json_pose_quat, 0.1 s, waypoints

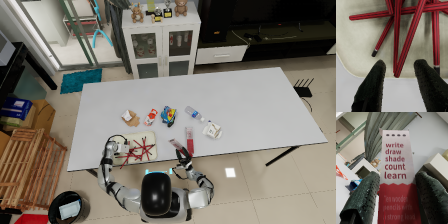R 306 -101 115, 77 39 50, -6 -74 67, 42. L 339 305 56, 27 1 -96, -96 12 -27, 33. Camera -101 -13 1185, 54 -2 -84, -3 -100 0
{"right": {"position": [0.306, -0.101, 0.115], "rotation": [0.179, 0.388, 0.314, 0.848], "gripper": 0.042}, "left": {"position": [0.339, 0.305, 0.056], "rotation": [0.106, -0.659, 0.740, -0.087], "gripper": 0.033}}

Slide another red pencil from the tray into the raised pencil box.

{"right": {"position": [0.306, -0.101, 0.116], "rotation": [0.181, 0.389, 0.314, 0.847], "gripper": 0.000}, "left": {"position": [0.340, 0.309, 0.057], "rotation": [0.108, -0.660, 0.738, -0.088], "gripper": 0.034}}
